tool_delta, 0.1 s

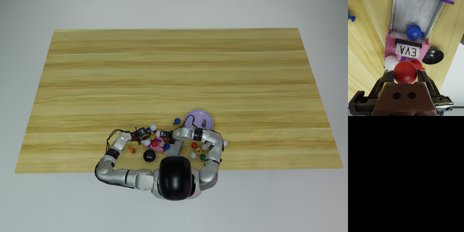R -62 1066 263, -48 87 8, -13 2 -99, 39. L -167 1052 287, 69 65 33, -41 -2 91, 22. Camera 1230, -2 93 36, 100 2 0

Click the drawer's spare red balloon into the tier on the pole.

R462499494479466478461 L500500500500500500478
